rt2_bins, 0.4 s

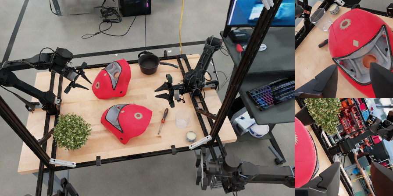R -141 -165 240, -5 100 -4, 43 6 90, 26. L -85 181 303, -39 -76 -53, -61 64 -47, 27. Camera -888 5 1172, 61 -10 -79, -16 -99 0

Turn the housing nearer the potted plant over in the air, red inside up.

0 115 131 120 126 105 132 172 121 126 125 138 108 111 172
